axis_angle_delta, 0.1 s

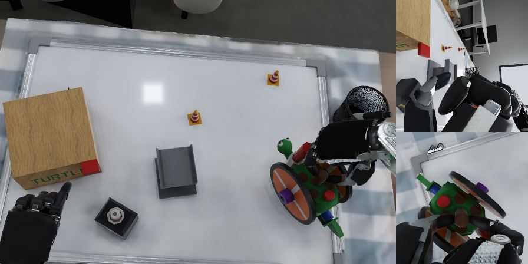R 395 -185 147, -22 12 -97, 24 97 6, 17, tips 17 25 146, -1 66 139, -6 41 89, -15 37 86, -37 37 81. L 301 241 180, 79 -55 -26, 9 -31 95, 30, tips 42 19 135, 56 72 124, 45 47 85, 53 47 79, 68 35 63. Camera 133 65 881, 39 -3 -92, 12 -99 8

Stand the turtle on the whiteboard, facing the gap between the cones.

right position: 0.0 -0.1 -0.2; rotation: -0.75 0.50 -0.43 0.1; gripper: 0.0; thumb: 0.0 0.0 0.0; index: 0.0 0.0 0.0
left position: 0.0 0.0 0.0; gripper: 3.5; thumb: 0.0 0.0 0.0; index: 0.0 -0.1 0.0
